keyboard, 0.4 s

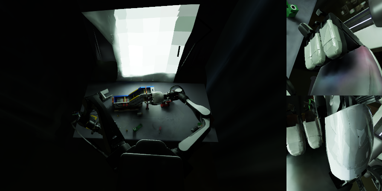R 82 1070 605, -44 88 -18, 88 46 13, 8, tips 31 88 71, 33 54 74, 27 73 8, 43 70 -3, 56 69 -17. L -183 1084 415, 52 71 48, 68 -1 -73, 38, tips 26 -101 81, 27 -37 83, 22 -72 16, 38 -71 6, 54 -70 -5. Camera 1221, 1 84 54, 100 -2 0

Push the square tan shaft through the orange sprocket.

R> a1 w6 x8 L> z6
